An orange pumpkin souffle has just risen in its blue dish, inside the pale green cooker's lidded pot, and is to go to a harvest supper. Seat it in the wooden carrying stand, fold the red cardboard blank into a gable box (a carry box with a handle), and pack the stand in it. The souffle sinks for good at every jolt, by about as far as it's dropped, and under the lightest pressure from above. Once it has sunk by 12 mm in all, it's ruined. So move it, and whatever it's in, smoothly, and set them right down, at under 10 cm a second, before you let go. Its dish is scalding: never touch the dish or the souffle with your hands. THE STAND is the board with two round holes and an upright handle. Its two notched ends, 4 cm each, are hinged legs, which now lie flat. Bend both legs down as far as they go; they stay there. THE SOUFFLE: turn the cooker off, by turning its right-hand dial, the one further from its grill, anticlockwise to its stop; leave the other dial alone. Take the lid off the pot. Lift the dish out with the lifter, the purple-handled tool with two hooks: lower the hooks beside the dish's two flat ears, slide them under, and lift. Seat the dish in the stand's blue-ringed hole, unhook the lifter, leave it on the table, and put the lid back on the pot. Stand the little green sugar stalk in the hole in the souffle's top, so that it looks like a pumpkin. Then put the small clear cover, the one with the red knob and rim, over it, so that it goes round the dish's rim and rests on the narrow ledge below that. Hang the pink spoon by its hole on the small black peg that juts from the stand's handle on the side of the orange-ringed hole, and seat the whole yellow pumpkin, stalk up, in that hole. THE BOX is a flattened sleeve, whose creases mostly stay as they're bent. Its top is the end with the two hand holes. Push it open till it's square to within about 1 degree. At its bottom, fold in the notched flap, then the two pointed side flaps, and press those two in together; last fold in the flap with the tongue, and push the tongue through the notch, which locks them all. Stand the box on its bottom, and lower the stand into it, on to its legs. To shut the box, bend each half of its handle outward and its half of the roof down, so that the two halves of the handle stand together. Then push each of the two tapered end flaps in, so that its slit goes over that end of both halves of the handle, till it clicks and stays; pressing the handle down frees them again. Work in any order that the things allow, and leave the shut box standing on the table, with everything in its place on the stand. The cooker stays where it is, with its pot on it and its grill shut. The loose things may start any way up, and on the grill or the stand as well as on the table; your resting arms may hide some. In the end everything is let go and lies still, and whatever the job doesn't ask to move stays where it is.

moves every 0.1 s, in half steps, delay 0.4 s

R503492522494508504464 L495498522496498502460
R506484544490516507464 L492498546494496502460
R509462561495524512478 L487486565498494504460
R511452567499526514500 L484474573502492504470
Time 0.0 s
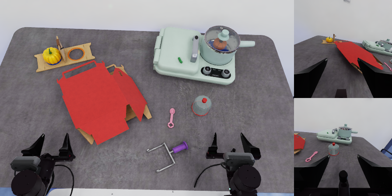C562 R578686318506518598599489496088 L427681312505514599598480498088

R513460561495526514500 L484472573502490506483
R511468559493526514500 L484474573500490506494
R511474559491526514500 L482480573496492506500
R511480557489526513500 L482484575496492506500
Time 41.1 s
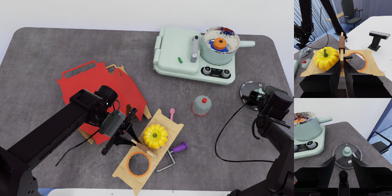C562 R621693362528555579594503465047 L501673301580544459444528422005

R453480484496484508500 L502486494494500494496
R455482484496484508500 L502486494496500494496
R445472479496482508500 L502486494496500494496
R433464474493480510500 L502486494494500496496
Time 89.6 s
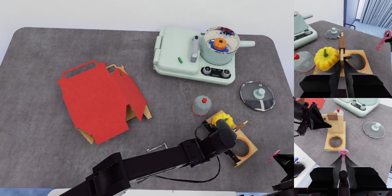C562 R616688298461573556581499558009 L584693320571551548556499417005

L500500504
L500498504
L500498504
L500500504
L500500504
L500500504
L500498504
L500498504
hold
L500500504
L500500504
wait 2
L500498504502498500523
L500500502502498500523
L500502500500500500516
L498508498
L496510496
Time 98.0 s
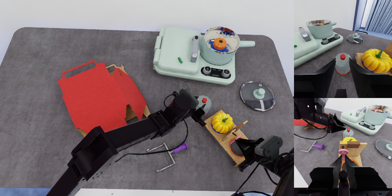C562 R585687313452556568582500558009 L560692354573537558562501421038

R496506502 L508524502494502506500
R496508502 L508524502494502506500
R498508502 L508524502496502504500
R498508502 L504522498496502504500
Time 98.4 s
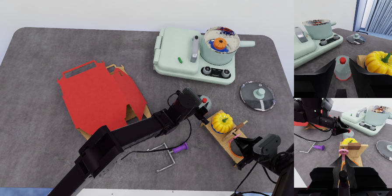C562 R584687314452556568581500558009 L564695357573536558562501421038

R496508504 L500520496494502504500
R496510504 L498516496496502504500
R498510504 L498516496496502504500
R500508502 L498516496496502504500
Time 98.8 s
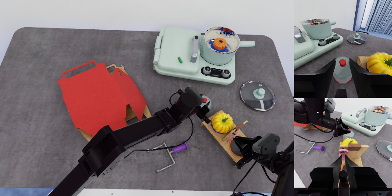C562 R583687314452555568581500558009 L566696358573537558562501421038

R502508500 L498516494496502504500
R502508498 L498516496496502504500
R500508498 L498518496496502504500
R500508496 L498518494496502504500
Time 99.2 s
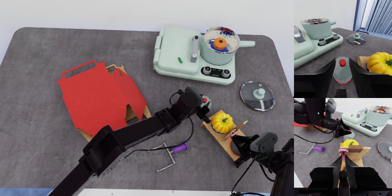C562 R582688316451555568581500559009 L566696358573537558562501421038

R502508496 L498516494496502504500
R500506498 L498516496496502504500
R500506498 L498516496496502504500
R500508496 L498516494496502504500
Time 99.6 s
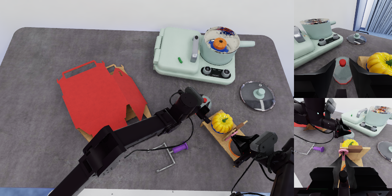C562 R582688316451555568581500558009 L566696358573537558562501421038

R502508496 L498518494496502504500
R502508498 L498516496496502504500
R500506498 L498516496496502504500
R500506498 L498516496496502504500
R502506498 L498516496496502504500
R502506498 L498516496496502504500
R500508498 L498514496496502504500
R500506498 L498510496
R502506496 L500506498
R502508496 L500504500
R500506498
R502506498
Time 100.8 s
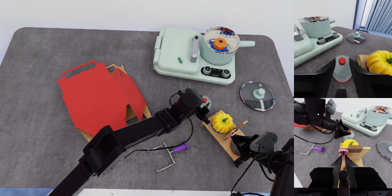C562 R582688316451555568581500558009 L566697358573538557561501421038

R502506498
R500506498
R502506498
R502506498
R500506498
R502506498
R502506498496500498540 L500500500500500500462
R500506498496500498540 L500500498500500500462
R502506498496500498540 L500500500500500500477
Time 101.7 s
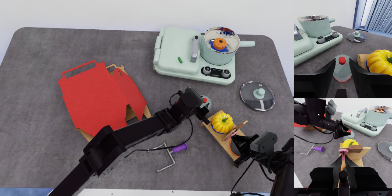C562 R582688316451555568581501558009 L566698358573539556561501421038

R502506498496500496540 L500500500500500500482
R502506498498500496535 L500500498500500500482
R502506498498500498520 L500500498500500500482
R502504498498500498506
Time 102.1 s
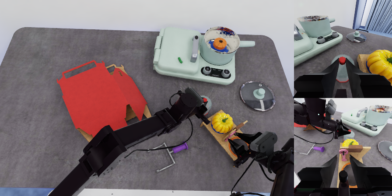C562 R582688316451555567581501558045 L566698358573539556561501421019

R500504498
R500504498
hold
hold
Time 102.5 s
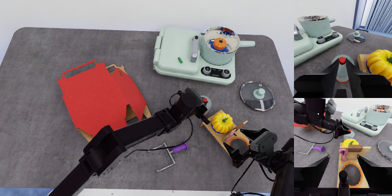C562 R582688315451556567581501558087 L566698358573539556561501421019

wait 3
R509500488 L500478500
R517496475 L500456498
R520464471 L494430498500502500490
R514434471 L490402499502504496490
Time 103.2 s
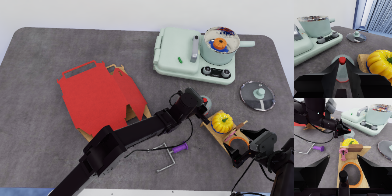C562 R582689315451556567581501558087 L566698358573539556561501421019

R505428486496498498500 L468408498504512494490
R494436496488498495500 L442432499504518496490
R496464500488500495500 L456464504504512498490
R493484510480502493500 L456484502504514496490
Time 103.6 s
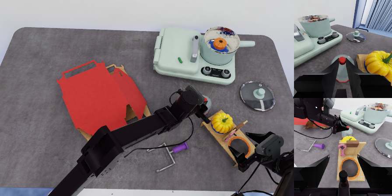C562 R587685311453558567582500557087 L565693357572542555560501420019

R491490522473502487500 L448492491506522496490
R497490520479504489500 L460484494506520494490
R499494520477508487500 L452476503508516492490
R497496524473506485500 L444482495508522494490
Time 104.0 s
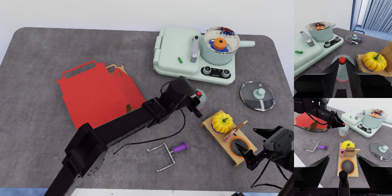C562 R586675311455563563581499559087 L555685357576543549555500416019

R499496522481506487500 L458482496508518494490
R501502522479506487500 L454484500508518494490
R497502526473504483500 L446486491508522494490
R499502520479504487500 L458484494506520494490
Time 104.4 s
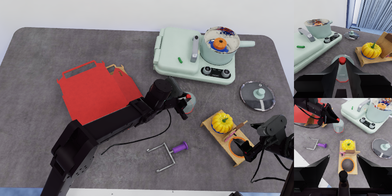C562 R584673315461576552580500560087 L545687355581543540544499410019

R499508520477506485500 L466482500508514494490
R497512526473506481500 L468484494508516494490
R494516532469504478500 L480482495506512496490
R496520530467506478500 L492478502506506496490
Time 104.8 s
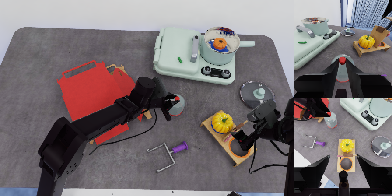C562 R583672320470586540580500560087 L535689354585543531535498406019

R499516518479506485500 L504478498506504496490
R499516514483506487500 L506480498504504496490
R499514516483504487500 L504480498504504496490
R499518518483502487500 L504480498504504496490
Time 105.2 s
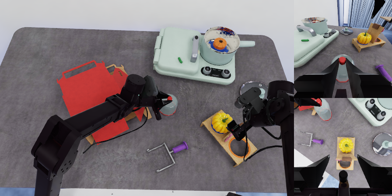C562 R582675325481595524580501560087 L529690354587542526529499404019

R499514512487504489500 L504480500506504496490
R499510512488504491500 L504480500506502496490
R499510512488504491500 L504480500504502496490
R499512510488502491500 L504480500504502496490
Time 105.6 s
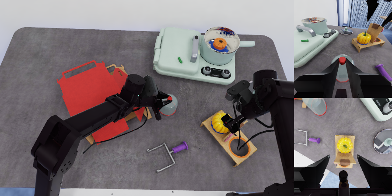C562 R581678328490599512581501559087 L529689353587542525528499404019

R499512510488502491500 L504480500504502496490
R500510508490502493500 L504480500504502496490
R502508504494502496500 L504480500504502496490
R502504502 L504484500504502496490
